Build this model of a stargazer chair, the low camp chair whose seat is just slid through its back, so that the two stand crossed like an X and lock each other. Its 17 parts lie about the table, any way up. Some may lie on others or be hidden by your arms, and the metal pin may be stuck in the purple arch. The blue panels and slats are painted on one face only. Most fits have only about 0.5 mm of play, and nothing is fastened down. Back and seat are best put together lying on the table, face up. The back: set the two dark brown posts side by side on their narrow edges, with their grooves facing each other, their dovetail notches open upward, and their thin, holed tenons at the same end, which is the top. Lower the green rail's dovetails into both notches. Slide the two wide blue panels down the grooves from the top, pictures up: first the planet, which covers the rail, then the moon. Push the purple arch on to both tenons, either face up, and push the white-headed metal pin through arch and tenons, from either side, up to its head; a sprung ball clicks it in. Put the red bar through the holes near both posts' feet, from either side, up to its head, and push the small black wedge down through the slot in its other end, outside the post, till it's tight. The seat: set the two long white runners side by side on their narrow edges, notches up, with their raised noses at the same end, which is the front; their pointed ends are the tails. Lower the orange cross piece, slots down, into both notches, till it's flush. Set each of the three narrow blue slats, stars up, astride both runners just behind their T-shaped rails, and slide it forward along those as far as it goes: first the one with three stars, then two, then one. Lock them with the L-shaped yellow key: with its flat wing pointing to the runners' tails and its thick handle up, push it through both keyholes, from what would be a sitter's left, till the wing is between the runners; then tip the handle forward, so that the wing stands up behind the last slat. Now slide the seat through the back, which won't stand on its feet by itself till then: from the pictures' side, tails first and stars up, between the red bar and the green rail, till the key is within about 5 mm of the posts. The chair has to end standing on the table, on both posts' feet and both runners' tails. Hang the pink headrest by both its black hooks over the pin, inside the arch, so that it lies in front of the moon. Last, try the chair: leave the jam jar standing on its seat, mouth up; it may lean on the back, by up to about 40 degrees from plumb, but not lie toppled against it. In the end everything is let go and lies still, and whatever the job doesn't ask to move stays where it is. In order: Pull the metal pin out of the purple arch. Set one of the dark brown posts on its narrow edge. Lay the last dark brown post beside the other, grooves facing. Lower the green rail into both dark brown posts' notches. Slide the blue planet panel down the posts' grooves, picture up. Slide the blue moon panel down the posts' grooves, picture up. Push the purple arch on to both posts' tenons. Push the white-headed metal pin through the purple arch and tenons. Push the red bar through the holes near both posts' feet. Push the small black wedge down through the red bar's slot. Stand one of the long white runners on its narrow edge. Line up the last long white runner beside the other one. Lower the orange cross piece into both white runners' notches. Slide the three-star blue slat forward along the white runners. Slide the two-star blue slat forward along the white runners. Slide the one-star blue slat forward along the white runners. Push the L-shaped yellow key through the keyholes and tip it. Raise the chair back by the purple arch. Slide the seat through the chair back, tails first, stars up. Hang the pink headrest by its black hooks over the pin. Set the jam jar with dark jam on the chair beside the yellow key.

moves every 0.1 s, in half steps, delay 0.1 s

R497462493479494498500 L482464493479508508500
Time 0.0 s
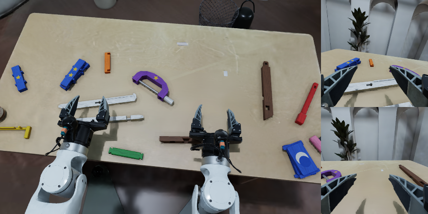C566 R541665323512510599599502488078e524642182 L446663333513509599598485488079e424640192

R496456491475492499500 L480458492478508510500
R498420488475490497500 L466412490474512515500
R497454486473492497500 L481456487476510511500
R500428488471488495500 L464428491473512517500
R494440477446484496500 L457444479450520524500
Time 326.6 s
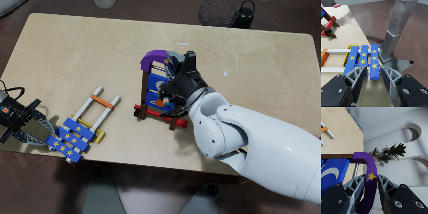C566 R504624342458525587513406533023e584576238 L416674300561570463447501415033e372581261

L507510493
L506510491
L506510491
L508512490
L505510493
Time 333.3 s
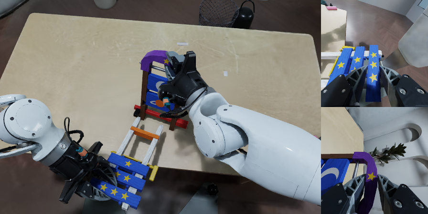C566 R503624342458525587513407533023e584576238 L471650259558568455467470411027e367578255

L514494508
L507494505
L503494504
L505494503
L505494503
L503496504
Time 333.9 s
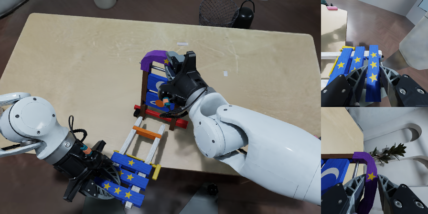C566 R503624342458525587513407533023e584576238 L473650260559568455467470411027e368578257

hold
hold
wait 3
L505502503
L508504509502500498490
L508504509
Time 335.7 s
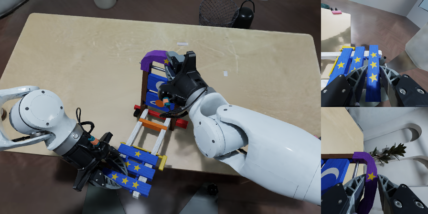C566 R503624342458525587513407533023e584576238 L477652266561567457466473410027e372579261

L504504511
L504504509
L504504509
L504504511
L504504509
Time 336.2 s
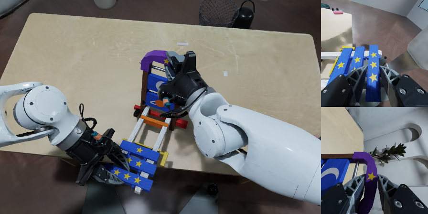C566 R503624342458525587513407533023e584576238 L478652269561567457466473410027e374579263

L504504509
L504504511
L504504511
L504504509
L504506509
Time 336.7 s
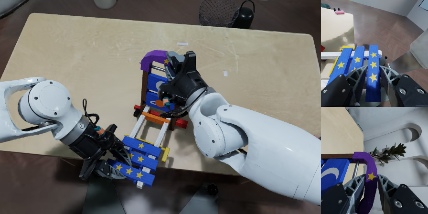C566 R503624342458525587513407533023e584576238 L479653272561567457466473410027e375580265

L504506509
L504504509
L506504511
L504506509
L504506509
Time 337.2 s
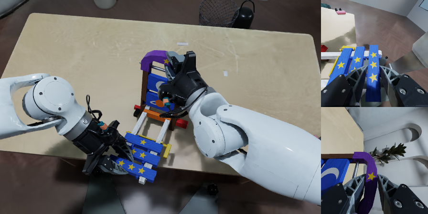C566 R503624342458525587513407533023e584576238 L480654275561567457466473410027e377580267

L504506511
L504504509
L504504509
L504506509
L504506509
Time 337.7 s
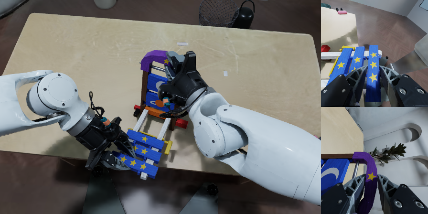C566 R503624342458525587513407533023e584576238 L481655278561567457466473410027e379581269

L504504509
L506504511
L504506509e504512501
L504506509e504512501
L504506511
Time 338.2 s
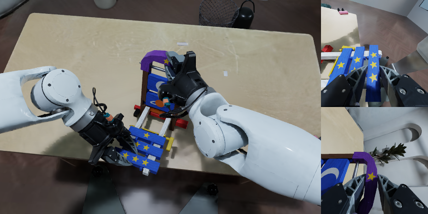C566 R503624342458525587513407533023e584576238 L482656281561567457466473410027e381582270

L504506509
L504506509
L504506509
L504506509
L504506509
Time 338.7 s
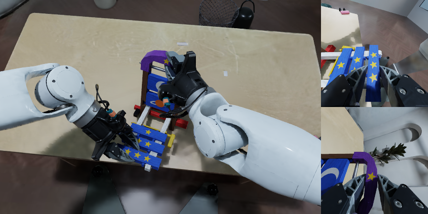C566 R503624342458525587513407533023e584576238 L483657283561567457466473410027e383583272

L504506511
L504506509
L504506509
L504506511
L504504509
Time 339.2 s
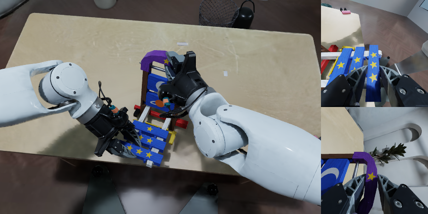C566 R503624342458525587513407533023e584576238 L484658286561567457466473410027e385584273

L504504509
L504506511
L504506509
L504506509
L504506511
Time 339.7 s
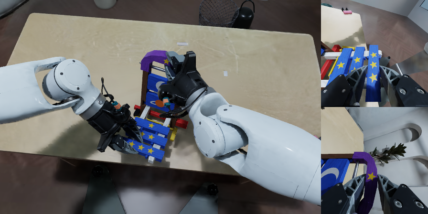C566 R503624342458525587513407533023e584576238 L485659289561567457466473410027e387584275

L504504509
L504504509
L504506511
L504506509
L504506509
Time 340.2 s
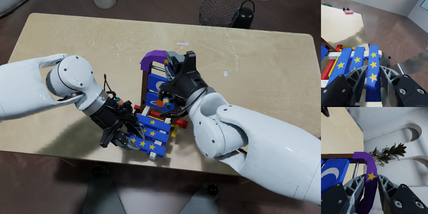C566 R503624342458525587513407533023e584576238 L486660292561567457466473410027e390585276

L506506511
L504504509
L503502504
hold
hold
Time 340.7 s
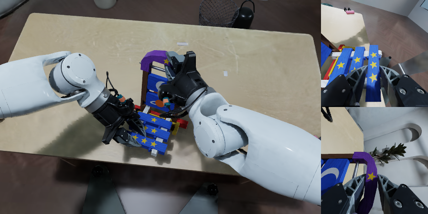C566 R503624342458525587513407533023e584576238 L487660294561567457466473410027e392585277

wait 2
R503504507496500503490 L501502504
R507508513493500503490 L501502508498500500490
R507508517492500501490 L502500510496500503490
R506506519492500501490 L504500509
R506504519493500503490 L504500511
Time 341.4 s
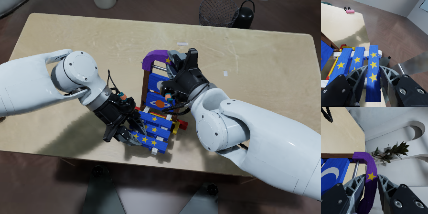C566 R505627345458530585514409539023e584576239 L488661295560567456466471410027e393586278

R506502519494500503490 L502500512498500500490
R506502519494500503490 L502500512496500501490
R505502517494500503490 L504500511
R507502517496500503490 L504500509498500502490
R505502517496500503490 L502500510
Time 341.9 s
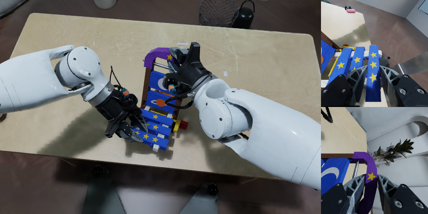C566 R506629348456534583516412545023e582575241 L488661297559566454466468411027e396586279

R505502517494502503490 L502500510
R505502515494502503490 L502500510498500502490
R505502515 L502500510
R505502513496500503490 L502500510
R502502512 L501500508498500500490
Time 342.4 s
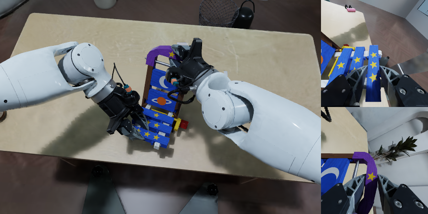C566 R507631352456538582519415549023e581576242 L489661299558566453466467412027e399586280

R502500512496500501490 L502500510
R502500510 L501502508
R502500510498500502490 L501502508500498502490
R501500506 L499500506
R499498504 L499500504
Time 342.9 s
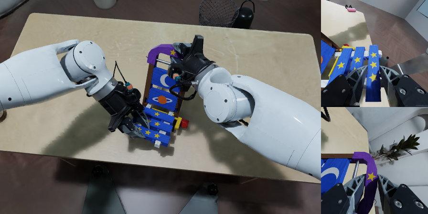C566 R508632354456539581520416551023e580576243 L490661300558566452467465412027e400587281

R498496502 L499500504
R498496500 L499500504
R498496500 L499502504
R498496502 L499502504
hold
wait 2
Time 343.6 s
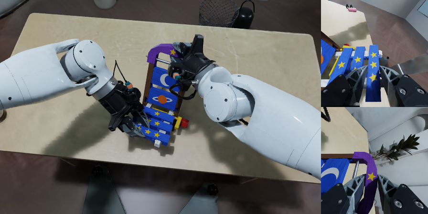C566 R508632354456539581520416551023e580576243 L489661300558566452467465412027e401586281

hold
R500498500500498500516 L500500500500500500514
R500500500500498500516 L500500500500502500508
R502500502500500500513 L500500498500502500505
L499500494
L499500496
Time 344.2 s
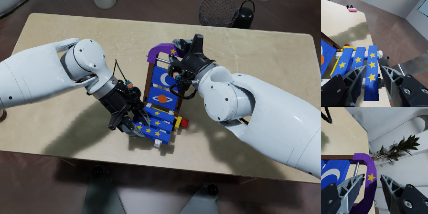C566 R508632354455539580520417551037e581575243 L490661301558566452467466412034e401586281

hold
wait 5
R509492482 L487488508
R518484466 L477474519
R521482461 L471466528
R517482460 L473466529
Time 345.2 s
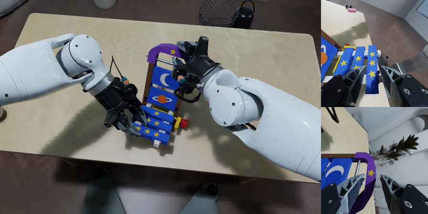C566 R511629349455539581520417551038e584573237 L486657303557566451466465413034e398583281

R555476457492498487528 L432472527513504514539
R593468456481494477528 L392476522526510530539
R615488462481496473515 L376490521531512535525
R613522461483496473500 L377506519531514535506
R614548456481496473500 L375516515529514537500
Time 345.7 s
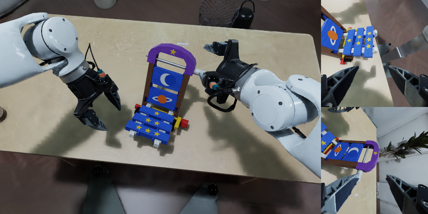C566 R533629337461559571502423564065e591568224 L459655309534587463466475409072e389573277

R614550458479496473500 L375514515529514535500
R615550460479494473500 L375514515529514535500
R617548460481494473500 L375516517529514535500
R618550457478496472500 L379516515529514535500
R616550458478496472500 L377516515529514535500
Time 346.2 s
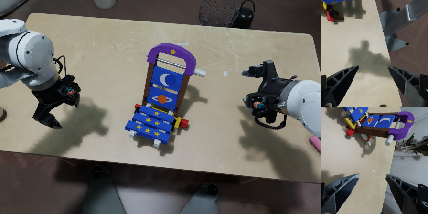C566 R563643325475580555479440578065e594567216 L425660314497599487460487409072e379567268

R615548460481496473500e502510489 L378514513529514535500
R616550456479496473500e503512493 L378516513529514535500
R614550456479496473500 L378516511527514536500
R614548458479496473500 L378516511527512536500
R615552454477496474500 L378518511527512534500
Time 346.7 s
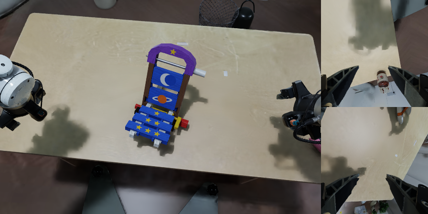C566 R593655314495593537463463585065e594569215 L392664320463591518450497414072e370566258

R615552454478496472500 L378520509527514534500
R615550454478496472500 L375520507527514536500
R615550452476494472500 L377520507527512536500
R617550452476494472500 L430516497514506520500
R615550452476496472500 L477512488e491514485
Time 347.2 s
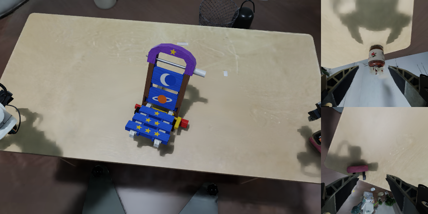C566 R623668302518597519452492587065e592570220 L363667323443571542441500419072e364570250

R568530471487498484500 Le494510491
R519510490
hold
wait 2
R505520503
R507536507498498502500
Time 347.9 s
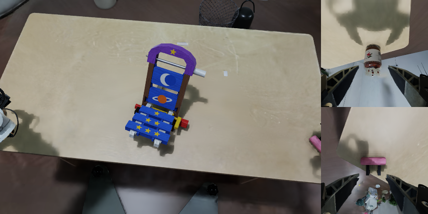C566 R632673300524596514451500587065e591573225 L363667323443571542441500420072e363571249

R508538500
R508524499
R506520499
R504520501498500502500
R504518501
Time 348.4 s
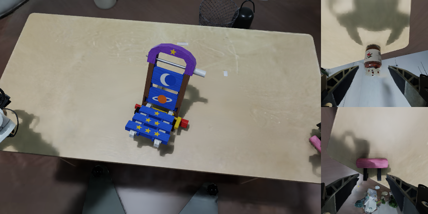C566 R633679300522597513450500587065e589576230 L363667323443571542441500420072e363571248

R506512501
R502512502
R502512502
R502514502
R502514502
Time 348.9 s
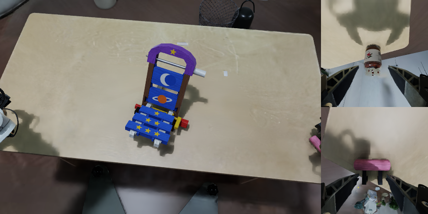C566 R634683300523597512450501587065e587578232 L363667323443571542441500420072e363571248

R500508500500500500460
R500502500500500500460
R500500500500500500460
R500500500500500500460
R500500500500500500460
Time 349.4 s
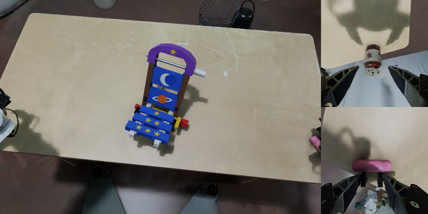C566 R634684300523597512450501587047e587579233 L363667323443571542441500420072e363571248

R500500500500500500460
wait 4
R500482500
R500466500
R499456504
R497456505
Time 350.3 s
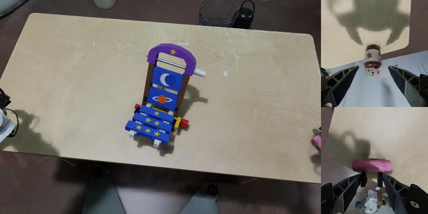C566 R634678300523597511450501587047e588576230 L363667323443571542441500420072e363571248

R450454517504494497490
R404452528507486497490
R375450538510480498490
R378450535509482496490
R378450535509482496490
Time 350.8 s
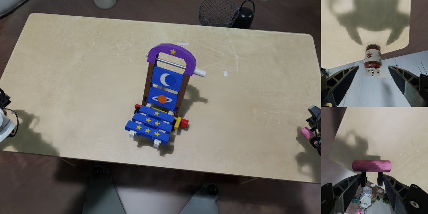C566 R614667306525595519442500581047e591569224 L363667323443571542441500420072e363571248

R380450533507482497490
R380450533507482497490
R380450535509480494490
R382448532509480494490e492492520
R382448530507482495490e487492529
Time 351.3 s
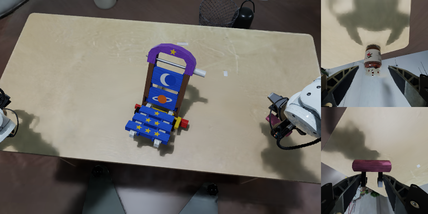C566 R584654313527592529430498571047e590564226 L363667323443571542441500420072e363571248

R380450531507482497490
R380452531507482497490
R384450532507484495490
R382448530507482495490
R384448530507482495490
